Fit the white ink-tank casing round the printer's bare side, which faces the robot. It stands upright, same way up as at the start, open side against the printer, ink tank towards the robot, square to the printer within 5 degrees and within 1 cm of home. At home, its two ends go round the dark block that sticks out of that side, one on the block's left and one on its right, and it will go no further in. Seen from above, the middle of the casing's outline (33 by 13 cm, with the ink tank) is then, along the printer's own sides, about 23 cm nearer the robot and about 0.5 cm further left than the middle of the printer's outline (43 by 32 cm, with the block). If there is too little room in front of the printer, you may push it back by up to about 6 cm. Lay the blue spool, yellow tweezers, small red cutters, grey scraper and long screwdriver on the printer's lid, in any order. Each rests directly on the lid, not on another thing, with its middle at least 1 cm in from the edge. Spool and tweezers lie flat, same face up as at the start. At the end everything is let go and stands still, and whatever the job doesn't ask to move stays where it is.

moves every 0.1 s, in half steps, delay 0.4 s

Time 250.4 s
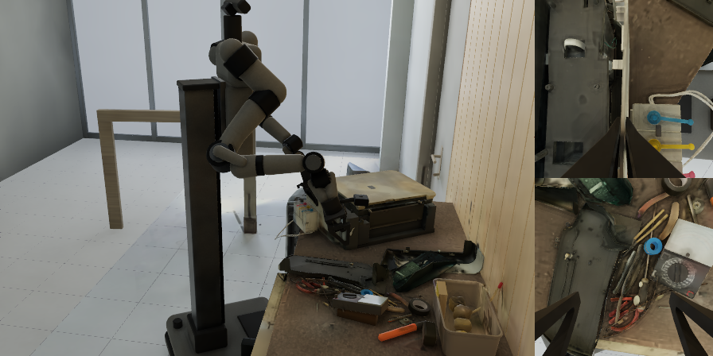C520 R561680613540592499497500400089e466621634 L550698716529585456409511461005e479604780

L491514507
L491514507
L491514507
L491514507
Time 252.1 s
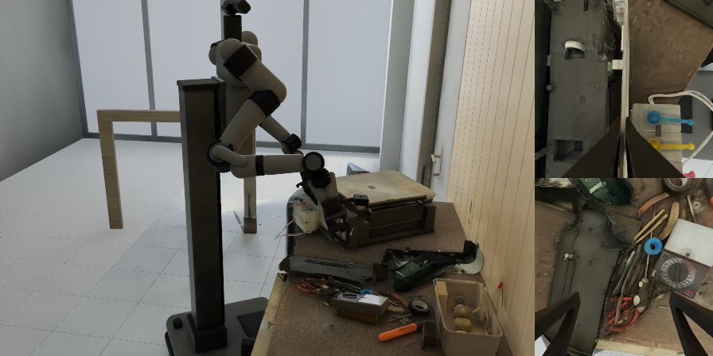C520 R561680613540592499497500400089e466621634 L550697716530585456409512461005e479604780

L483516500
L486516503
L488514504
L492512505
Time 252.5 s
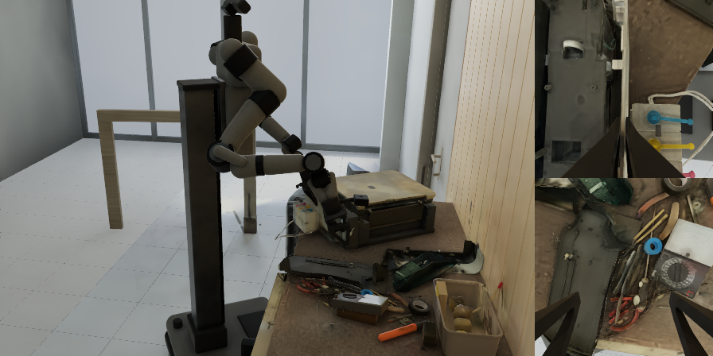C520 R561680613540592499497500400089e466621634 L550697716531585456409513461005e479604780

L493512506
L495512507
L495512507
L493512508
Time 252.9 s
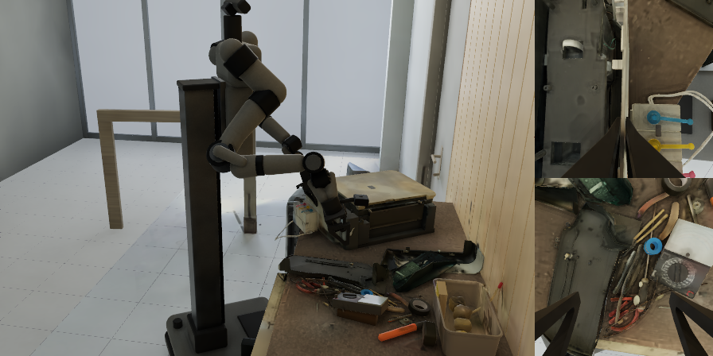C520 R561680613540592499497500400089e466621634 L550698716530585456409512461005e479604780

L493512508
L492512510
L492512510
L492512510
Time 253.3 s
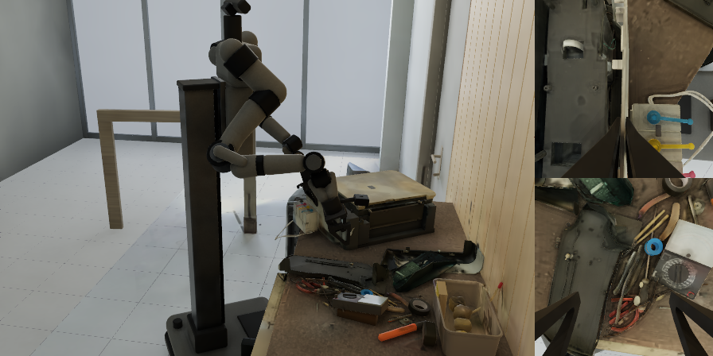C520 R561680613540592499497500400089e466621634 L550698716529584455409511461005e479604779

L492512510
L495512509
L493506508
L489500507
L486498503
L483496500
L479500499
L476504495
L478504496
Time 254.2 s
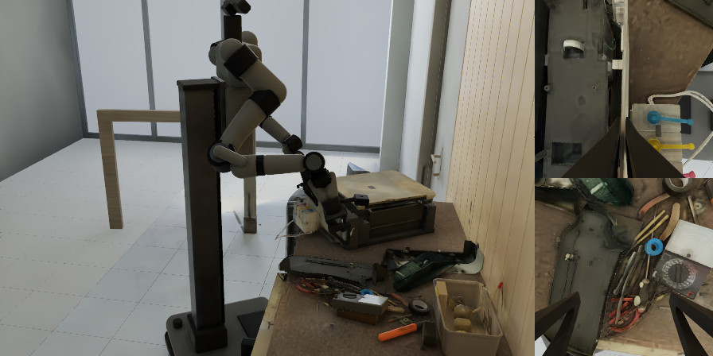C520 R561680613540592499497500400089e466621634 L550697716529585456409511461005e479604780

L481506495
L481506495
L481506495
L481506495
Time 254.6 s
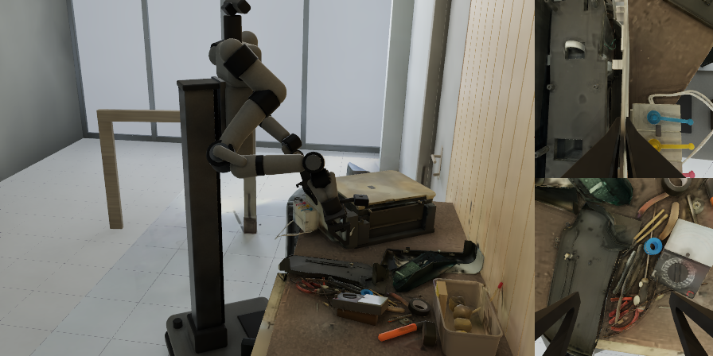C520 R561680613540592499497500400089e466621634 L549696716530585456409512460005e478604780

L481506495
L483506494
L485506494
L489504496
L491504497
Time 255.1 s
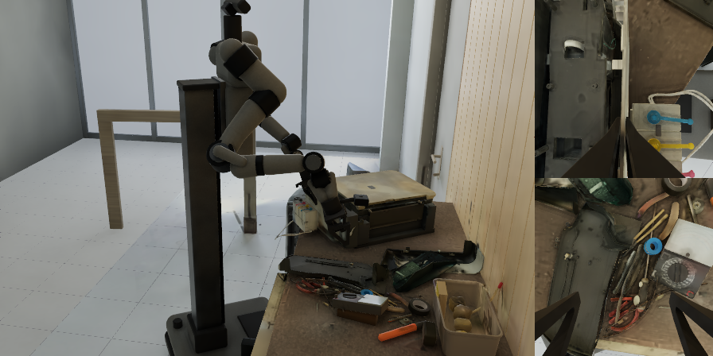C520 R561680613540592499497500400089e466621634 L549696716530585457409512460005e478604780

L492502497
L494502498
L495502496
L495502496
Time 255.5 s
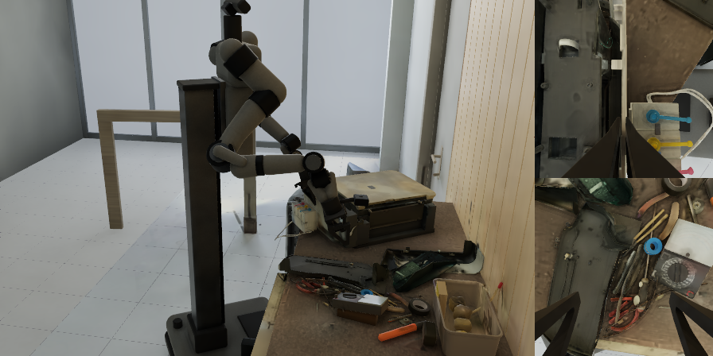C520 R561680613540592499497500400089e466621634 L548697716530585457409512461004e478604781

L494502498
L496502499
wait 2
L494502500
L492502499
L494502500
L496504499
L500506496
L501508496
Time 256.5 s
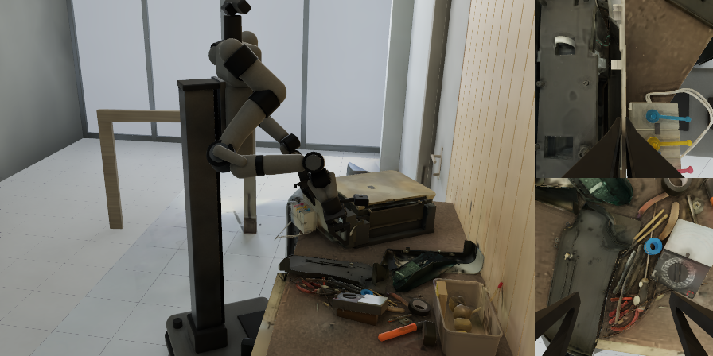C520 R561680613540592499497500400089e466621634 L547697717529586457409511461004e478604781

L502508494
L502508494
L501506496
L501504498
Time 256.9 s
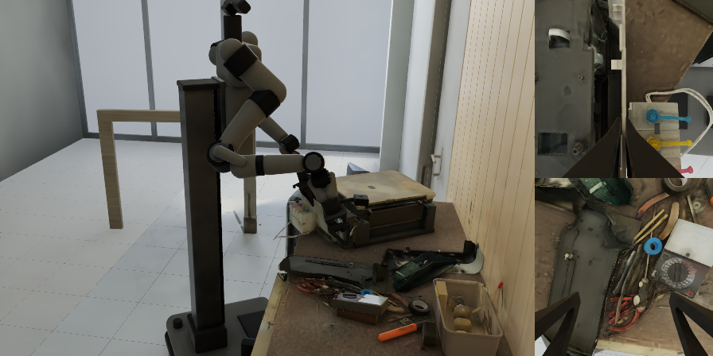C520 R561680613540592499497500400089e466621634 L546699717528586457409511461004e477604781

hold
hold
L501502498
hold
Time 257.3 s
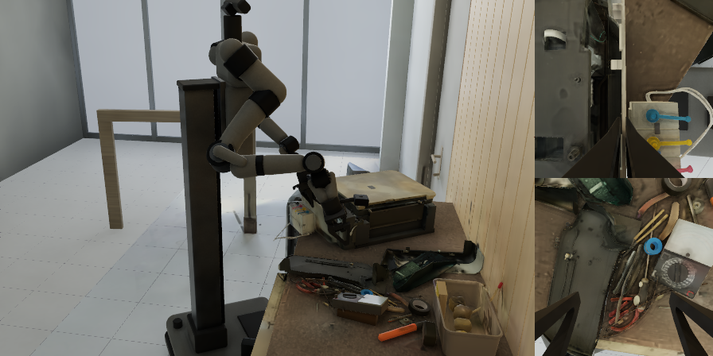C520 R561680613540592499497500400089e466621634 L546699716529586457409511461004e478604780

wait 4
L502500501
L504500501
L508498503
L509498503
L509498503
L511498506
L509498505
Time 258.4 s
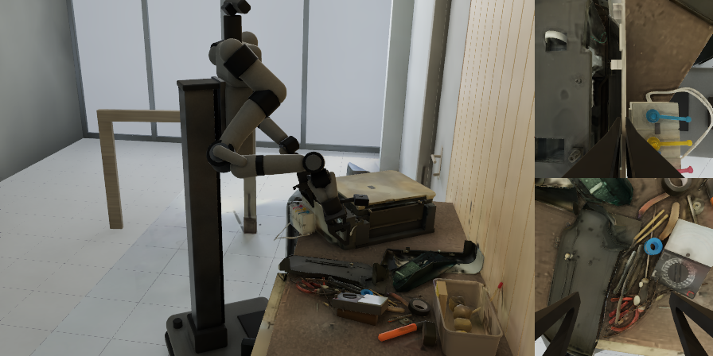C520 R561680613540592499497500400089e466621634 L546699716529585457409511461004e478604780

L507498505
L507498505
L506498507
L504498506
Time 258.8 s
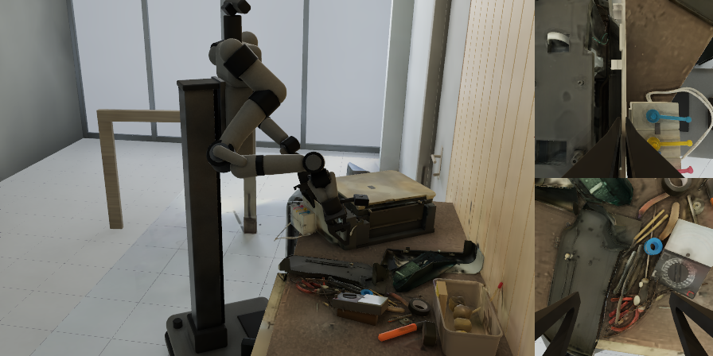C520 R561680613540592499497500400089e466621634 L547699716529585456409511461004e478605780

L504498506
L504498506
L505498504
L504498506
L503498503
L503500503
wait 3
R489508502499504502493 L503500503
R476516506499506504493 L507498505
R445540512498512506475 L505500504500500500527
R418562521497516508478 L502498501500500500527
R397576524498520512465 L497500497500502500519
R394576523496520511476 L486504491
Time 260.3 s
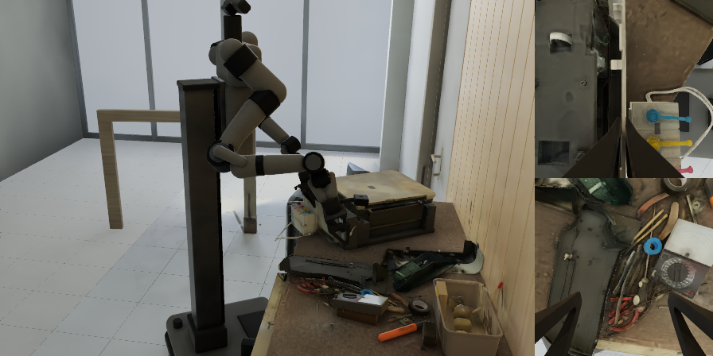C520 R560681613539592498495500400082e464621636 L548699717529585457409511461004e478605780

R429576514497516508479 L484490496
R456578505500512506492 L478478502
R486554497499506504500 L471450521
R509530499 L459436540
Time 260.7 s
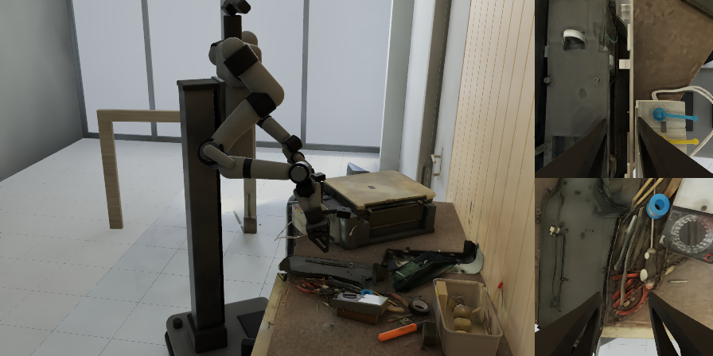C520 R543694617533594491484497401034e457622644 L550699718530585457409512460029e479603781

R513510499 L465446538
R509502499e507506515 L474466531
Re503504516 L475490510
R502500505 L478500496
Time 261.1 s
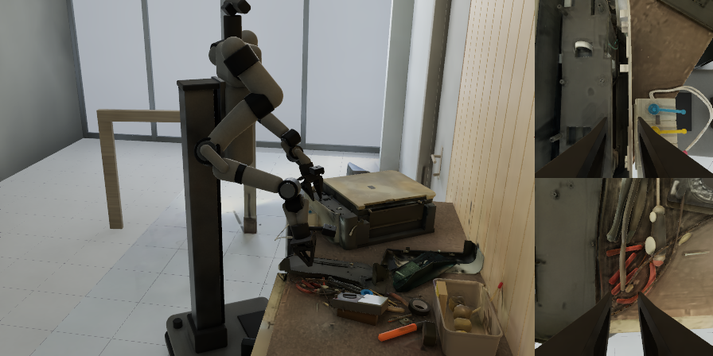C520 R537707618529595490479496402026e455622649 L547688720530584455408513462029e477599785

R505500504 L482506496
R503500503 L483506494
L485506494
L485506494
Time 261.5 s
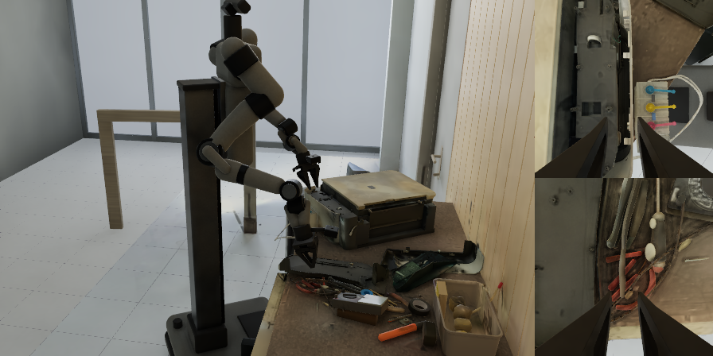C520 R537707617529595489479495402026e456623651 L546683725531585457409514462029e474593790

L489504496
L492502497
L494502498
hold
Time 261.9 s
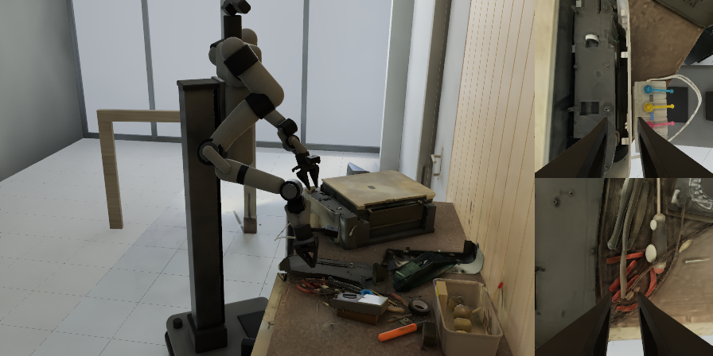C520 R538707617529595489479495402026e456623651 L545683724530585456409513462029e474593790

hold
R503512499
R505524498
R510540497
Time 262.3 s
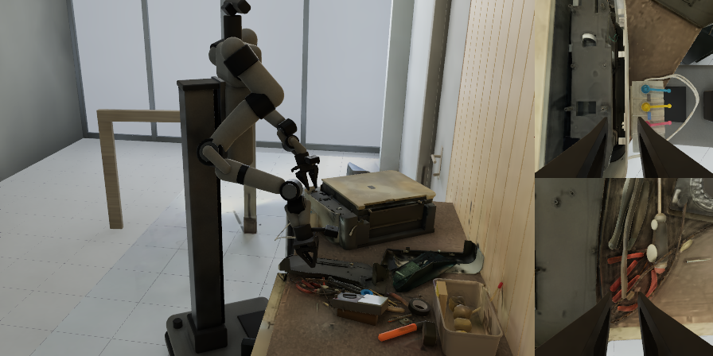C520 R538707618529595489479496402026e457624651 L545684724530585456408512462029e474593790

R516550497
R517544495
R515534493
R513520494
R508514496e514504507
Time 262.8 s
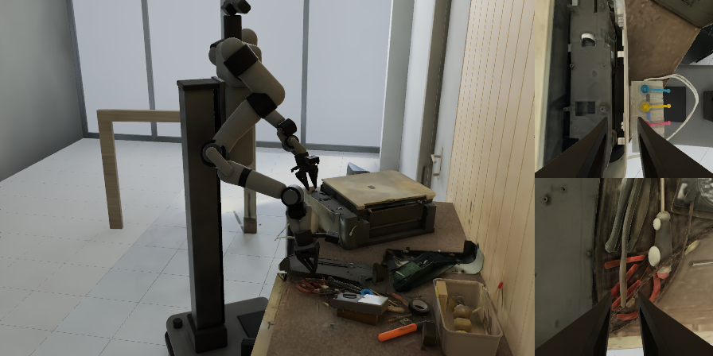C520 R539715617529595490478496403026e460625651 L544684724529585456408512462029e474593790

R505506498e507504509
hold
R500500500500500500474
R498500499500500500474
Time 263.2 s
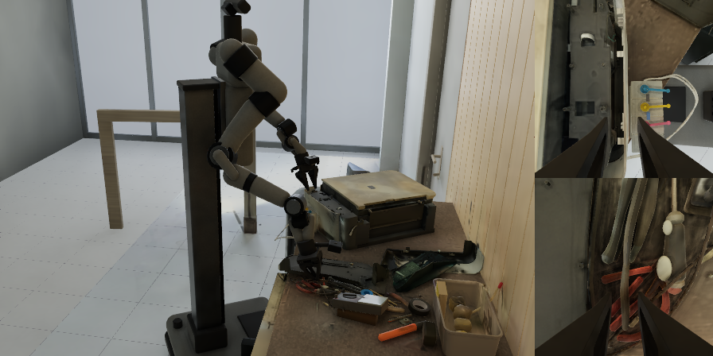C520 R541720616529595489479495402026e465626651 L544684724529585456408512462029e474593790

R498500499500500500488
R498500499500500500493
R498500499500500500493
R498500499500500500493
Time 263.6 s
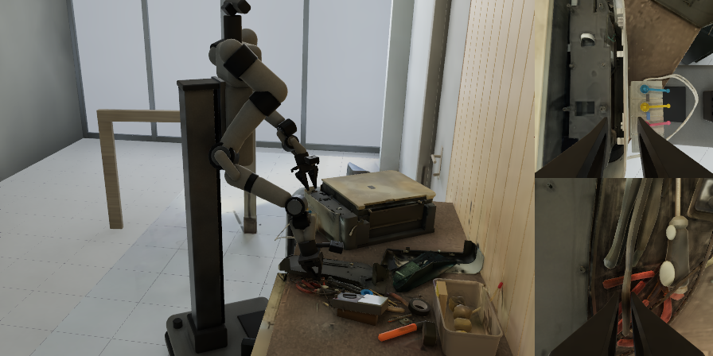C520 R542720617529595490479496402007e466627652 L544684724529585456408512462029e474593790

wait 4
R501488498 L497492509497494501500
R500476500 L491486518496488505500
R498450499499500497493 L483472541492474510507
R498432499500502496493 L483458562490462511507
R509412505499496491493 L486456578489456513508
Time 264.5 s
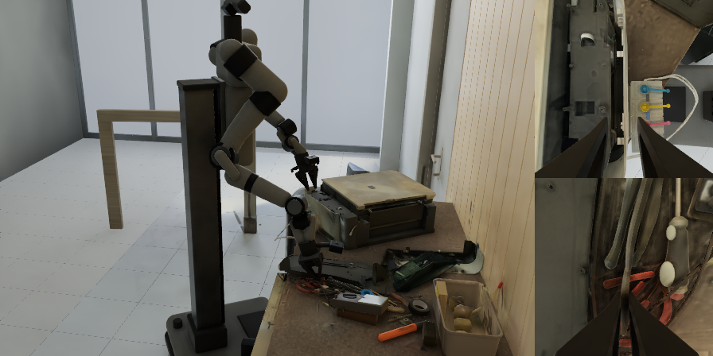C520 R542720617530595490479496402007e465626652 L544683724529585456409511460029e472592791

R520398514499490487493 L485462580486454516505
R555408531500474489493 L503466580484454513508
R579426540500462496493 L515470576483454511506
R604440553499454497493e557500427 L535478577481452510508
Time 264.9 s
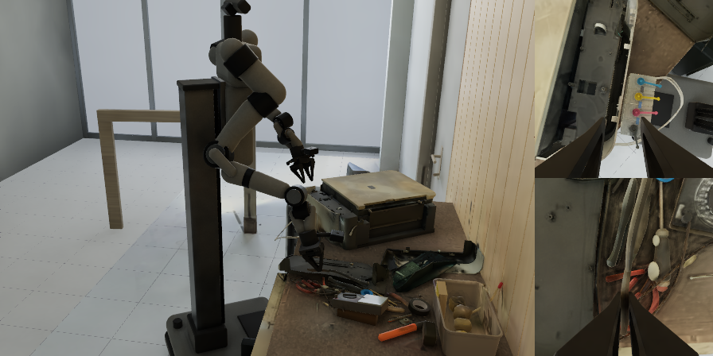C520 R543706617534593489480495402007e461625651 L540676733532584456420499439038e466587796

R621442566499450497493e580500423 L551482576478450507505
R616450577499448497493 L567488584477448504508
R607456580497448497493 L571490579475448504506
R593470590498450499493 L575492581477446500509
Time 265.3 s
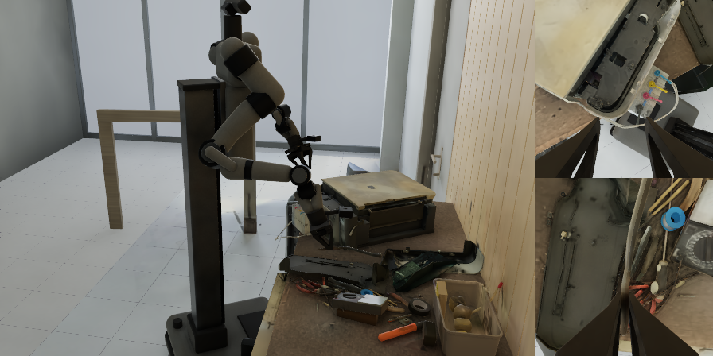C520 R556691624540592498502497400007e462623642 L541670748538582457446481418047e461582800

R589474593497452501493 L577486573475448497506
R590474597496452499493 L577488575474448495508
R595470595497452497493 L578488578477446494506e511544483
R594470592497454497493 L577488575476446491509e513548477
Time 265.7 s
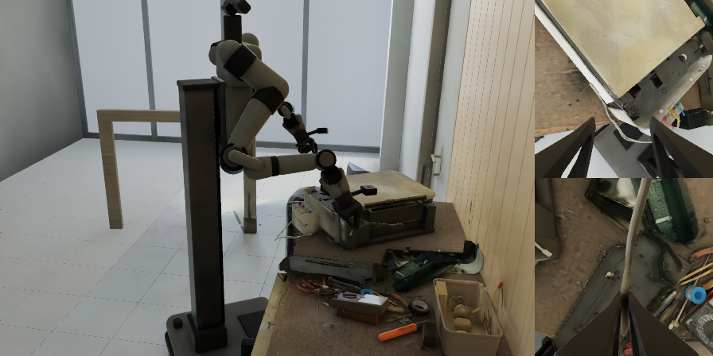C520 R577683643539591514538498408007e480621630 L555668765552576460481465408057e461583800

R596468591498454495493 L572492569474446488506
R595466595498452495493 L570494575477446487508
R591468595498454495493 L574488576478446485506
R575470609500454496493 L578484578480446484509
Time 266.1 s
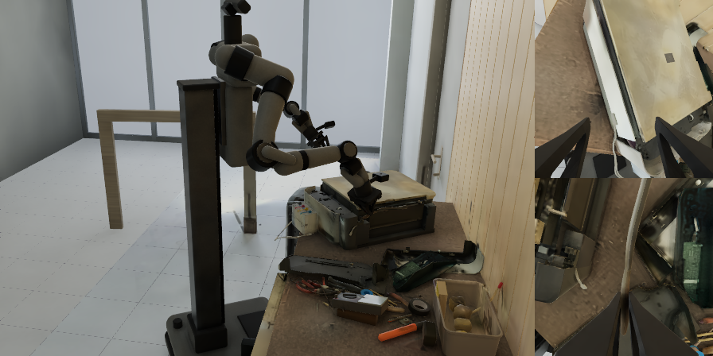C520 R593681665530592526567499426007e503615625 L570665781568568471514449415068e464590797

R561472623501452496493 L577486575481446482506
R534478638503450497493 L575486573482446479508
R519482639503452497493 L577480575483446477505
R506492622503460499493 L567478561488456481506
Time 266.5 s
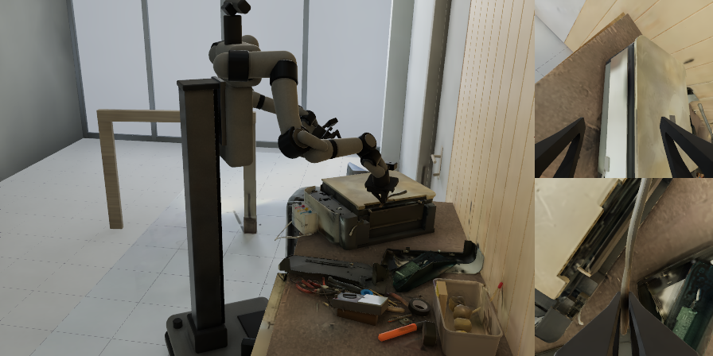C520 R608678685520592534588498453007e525606631 L583664797581558490539435435078e470598791

R500498604501466498493 L558476551491466484500
R500514568501478498493 L544478537494476487500
R501528543500488500493 L533480531498480489500
R500534517 L524482522500486489500
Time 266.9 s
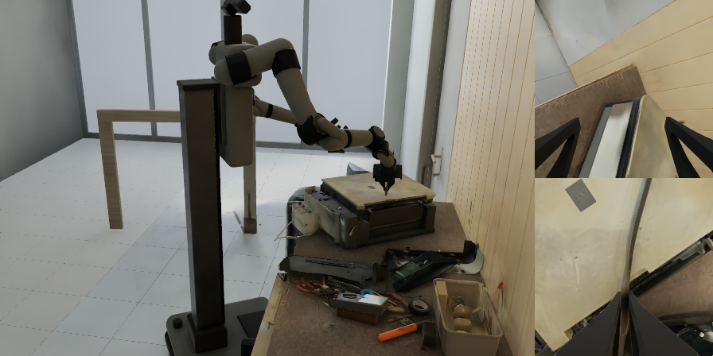C520 R611677711508591541599498486007e537601645 L596664811586548514550423459086e479605783

R501526509 L518484515501492492500
R507512505 L512484513502496494500
R504506506 L508484512
R506502502 L508484512
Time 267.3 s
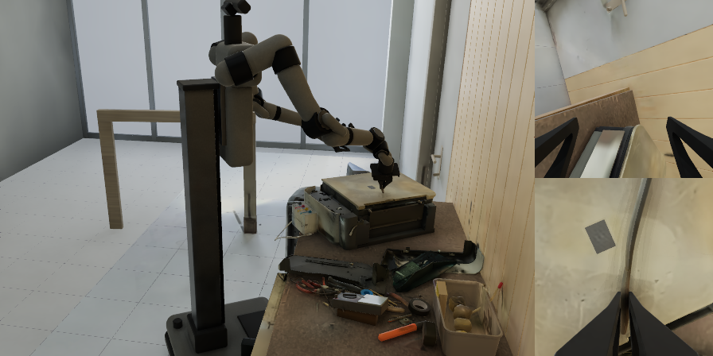C520 R610683720502592540600499498007e541600656 L601663816586545524550419470088e486605779

R507500498 L507484511e504490508
R505500498 L505488508
R506500496 L504494500
R506500496
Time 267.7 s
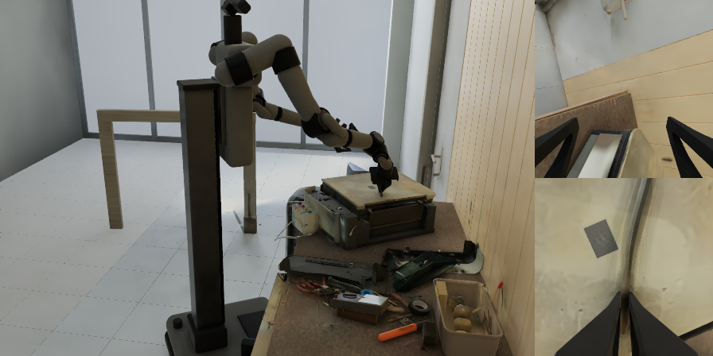C520 R610685722502591541600499498007e541600659 L602663816586543525550418470088e487605778

R505500498 L497504501
R505498498
R503498497
hold
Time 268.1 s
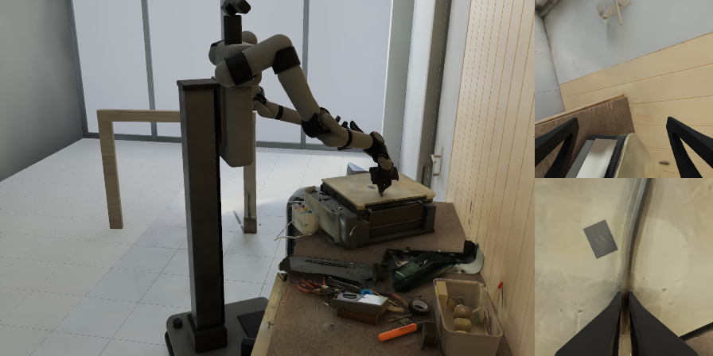C520 R610685722502591541600499498007e541600659 L603661817587542526549418470088e488604779

hold
hold
hold
hold
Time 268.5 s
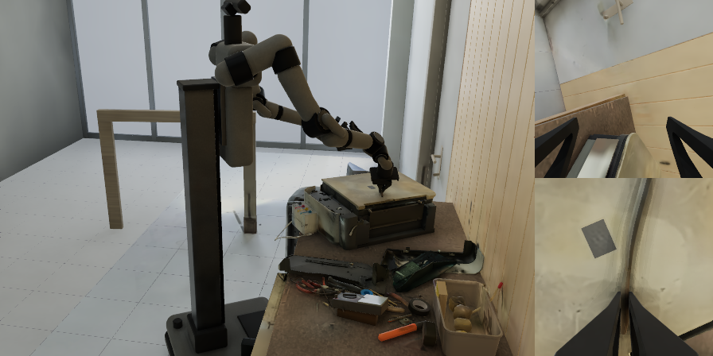C520 R611685722503591541600498498007e541600659 L603662817587542526549418470088e488604779

hold
R500500500500500500514
R500500500500500500514
R499500502500500500512
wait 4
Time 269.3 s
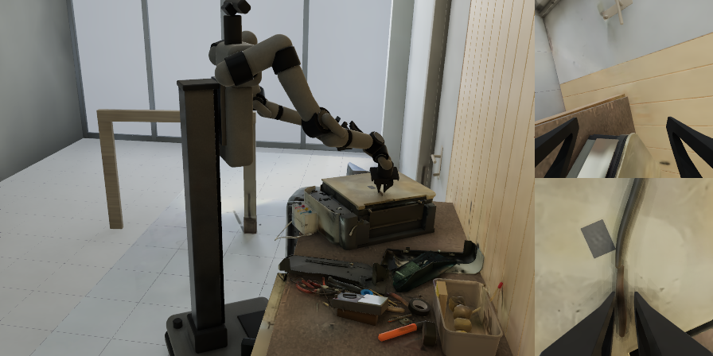C520 R611685722503591541600498498019e541600659 L603661818587542526549418470088e488604779

R499490497
R500480494
R500462483497498501500
R492454469494496504500
R498468431485490507500
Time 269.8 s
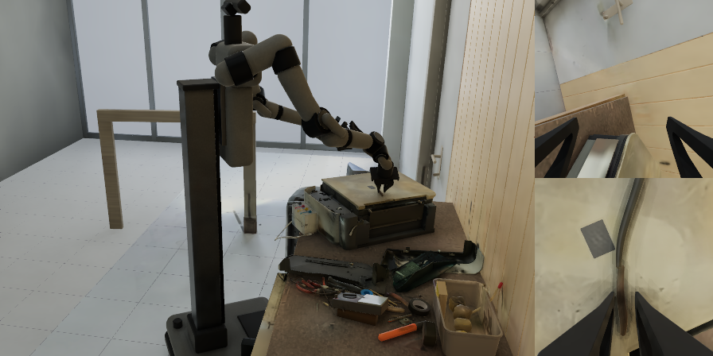C520 R611684721503591541600497497020e541600657 L603661818587542526549418470088e488604779

R502486396474486507500
R498502363467484509507
R494506350465482508507
R484502349473490505507
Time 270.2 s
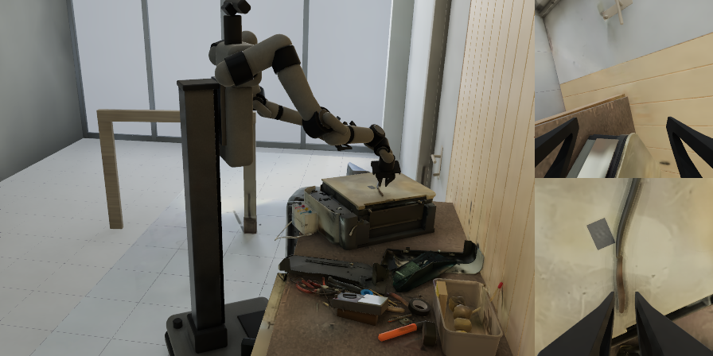C520 R611676716501593537600498501020e541597651 L603661818587542526549418470088e488604779

R475494354480498503500
R458494354490508503506
R440502352496516505500
R437502349499520504506e450442398
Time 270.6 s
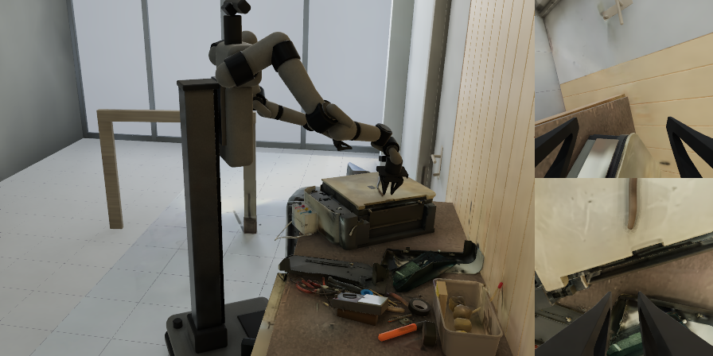C520 R611676688495599516599503510027e541590638 L603661818587542526549418470088e488604779

R444494347499520502500e454428410
R445490349498520499506
R441492354500520500500
R437494355499520502505
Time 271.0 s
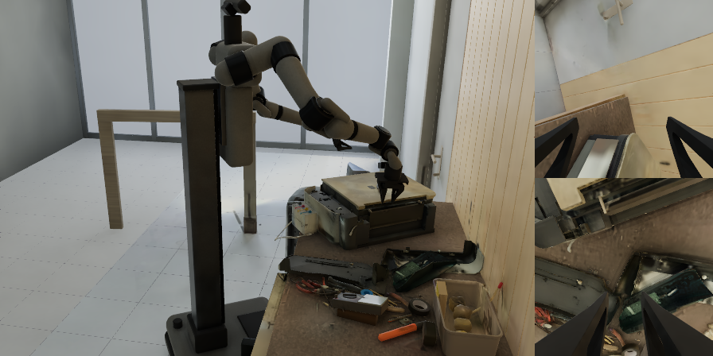C520 R601674662495599514600505502034e535581620 L603661818587542526549418470088e488604779

R441490354498520499500
R442488357500518500506
R440490356500518500505
R440494356497520501506
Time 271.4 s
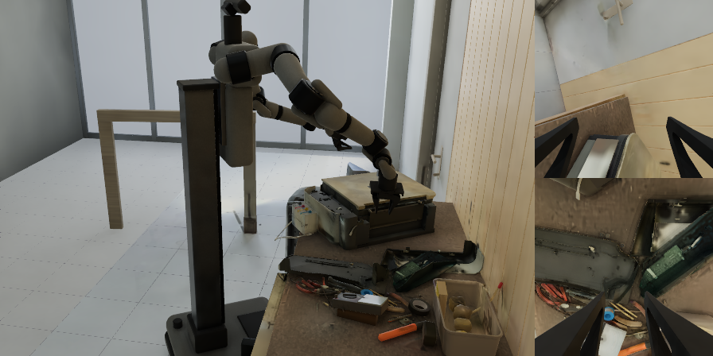C520 R592672633499599516599503487040e527566607 L603661818587542526549418470088e488604779

R444492368499520502500
R461510409500514500500
R471530436500510500500
R482540480
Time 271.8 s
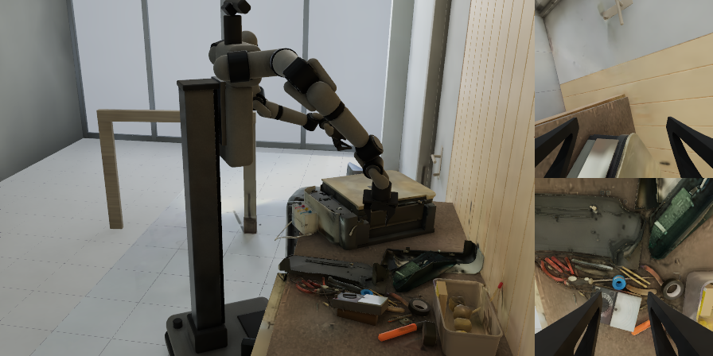C520 R582669607503598517597501475046e523554603 L603661818587542526549418470088e488604779

R486546508
R497528514
R496512505
R492504497
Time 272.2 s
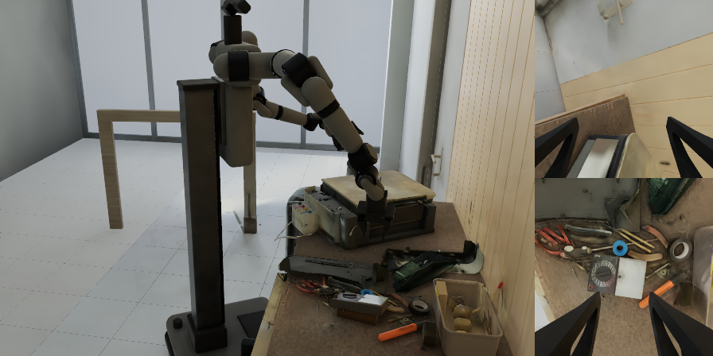C520 R576672590505599515594501467048e522553603 L603661818587542526549418470088e488604779

R495502496
R496502499
R494502498
R494502498
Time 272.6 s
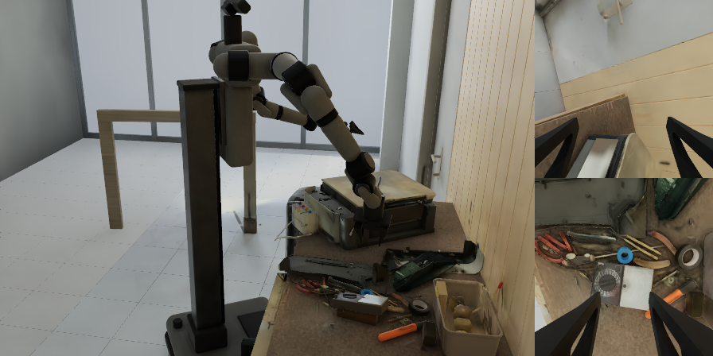C520 R576675593505598518594502467048e522557602 L603661817587542526549418470088e488604779

R496502499
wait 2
R498514499e500514500 L500514500e500514500
R500528500e500528500 L501528498e500528500
R500538504e500536500 L499536497e495542502
R501544509e500542500 L502540494e495552502
R503544510e500544500 L496552500e497550501
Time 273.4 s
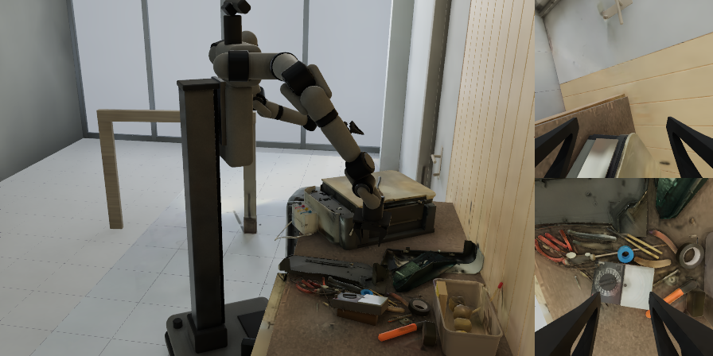C520 R576676592504598517594501467048e522558602 L603662818587542526549418470088e488605779

R503542503e500542500 L494554500e497548501
R501540503e500540500 L494552500e498546499
R500542504e500542500 L494552500e498546499
R502542507e500540500 L495550496e497546503
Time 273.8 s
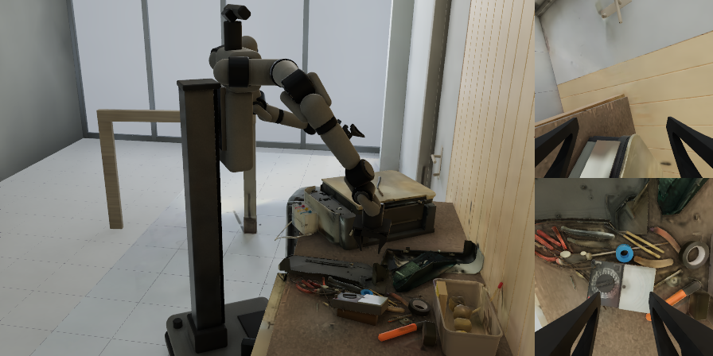C520 R576683592504598517595501468048e522564602 L604666817588540526547417469088e488610779

R502544507e500544500 L498548495e494550504
R502544505e500544500 L496550499e497550501
R502542505e500542500 L497548503e497546501
R500542504e500542500 L497546501e500544500
